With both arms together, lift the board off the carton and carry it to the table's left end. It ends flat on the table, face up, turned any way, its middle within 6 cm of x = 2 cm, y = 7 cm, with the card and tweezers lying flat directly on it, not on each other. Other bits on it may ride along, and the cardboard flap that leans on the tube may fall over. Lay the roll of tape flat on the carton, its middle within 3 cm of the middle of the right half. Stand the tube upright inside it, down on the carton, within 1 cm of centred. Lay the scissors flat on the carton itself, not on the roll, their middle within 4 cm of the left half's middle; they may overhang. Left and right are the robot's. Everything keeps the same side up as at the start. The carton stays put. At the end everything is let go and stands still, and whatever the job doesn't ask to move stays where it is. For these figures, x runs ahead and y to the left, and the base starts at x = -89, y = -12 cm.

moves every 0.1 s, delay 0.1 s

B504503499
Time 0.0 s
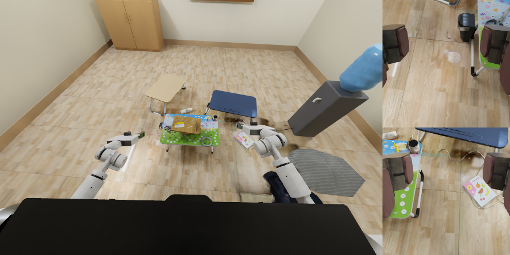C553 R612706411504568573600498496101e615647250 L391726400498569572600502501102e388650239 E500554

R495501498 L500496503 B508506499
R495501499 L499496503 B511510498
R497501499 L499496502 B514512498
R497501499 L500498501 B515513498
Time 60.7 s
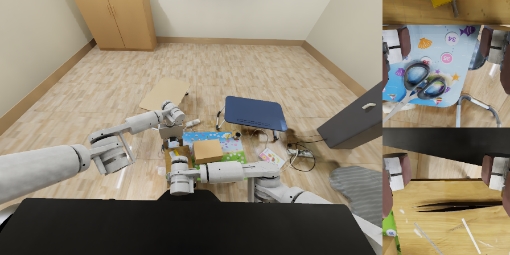C554 R492737297501600499401501485101e571623285 L468736374500600501401500483101e422606309 E500554

R501504498 L500504502
R501502497 L500502503
R501501496 L499502504e512488503
R501501496 L499501504e511488503
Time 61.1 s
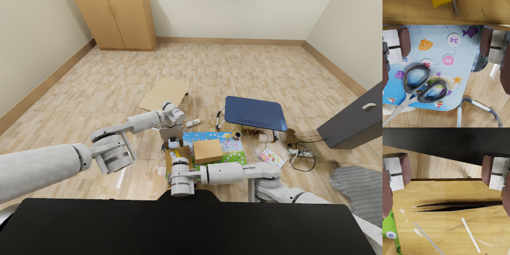C554 R492738297501600500401501484101e572623285 L469738374500600499402500483101e425603309 E500554

R501500496e503497505 L499500504
R501500497e502495507 L499499503e509490502
L499499502e507492501
L500494501
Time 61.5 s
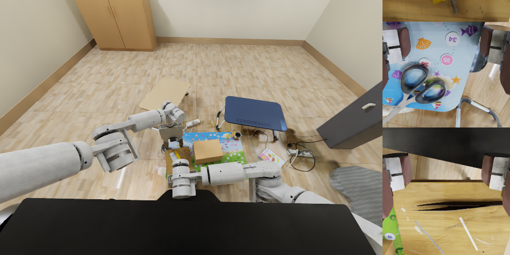C554 R492739296500600500401500484101e572623286 L468738375500600499402500482101e426601310 E500554

L500490500
L500488500
L499488500
L500488501
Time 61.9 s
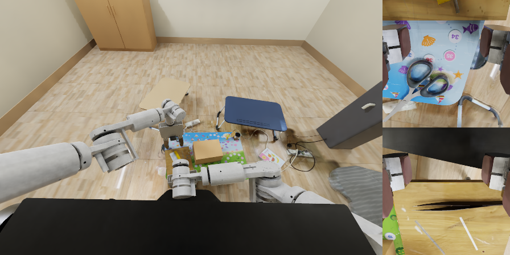C554 R492739296500600500401500484101e572623286 L469733375501600499401501483101e424603310 E500554

Re501497507 L500488501
Re501497507 L499490501
L500494501
L500494501
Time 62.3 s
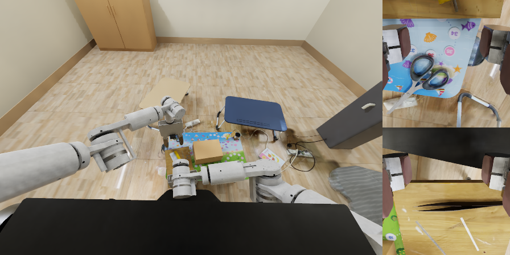C554 R493739296501600500401501484101e572622287 L469729375501600499401501483101e422603311 E500554

L500492500
L500492500
L499494500
L499494501
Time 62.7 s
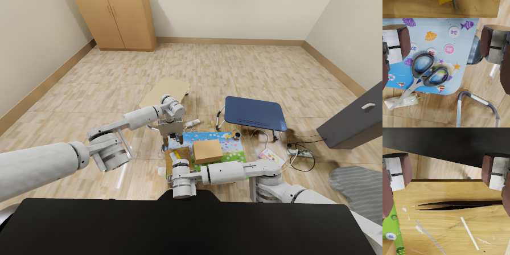C554 R493739296501600501401501484101e572622287 L469726375501600500401501483101e420604311 E500554

Re501497507 L500495501
Re501497507 L501495500
L500495500
L499496500
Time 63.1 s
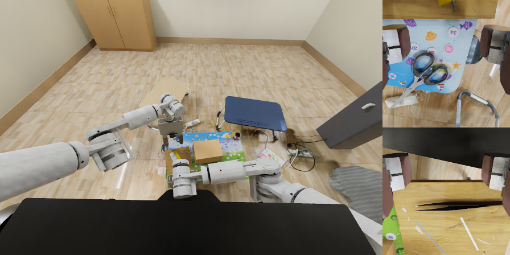C554 R493739296501600500401501484101e572621288 L469725375501600499401501483101e420604311 E500554

L500497500
L500497501
L500497501
L499498500
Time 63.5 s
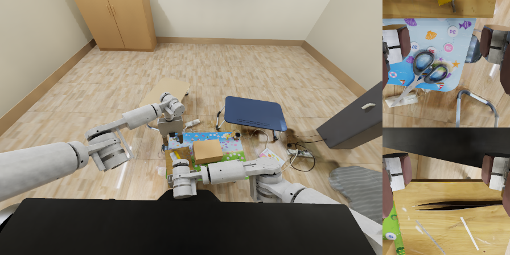C554 R493739296501600500401501484101e572621288 L469724375501600499401501483101e419604311 E500554

L500498500
L500497500
Re501497506 L500497500
Re501497506 L500497501
